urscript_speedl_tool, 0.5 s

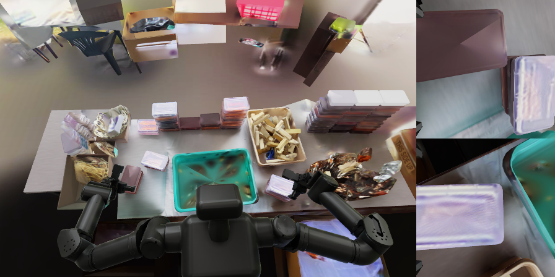R 467 1220 305, -18 98 8, 41 0 91, 107. L -492 1276 340, 23 91 34, 94 -10 -34, 107. Camera 1436, -1 89 46, 100 1 0

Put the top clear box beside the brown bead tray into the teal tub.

speedl(in_tool([0.000, 0.000, 0.000, 0.00, 0.00, 0.00]), a=5) # right
rq_move(0) # right
speedl(in_tool([0.043, -0.047, -0.008, 0.16, -0.24, -0.16]), a=5) # left
rq_move(0) # left
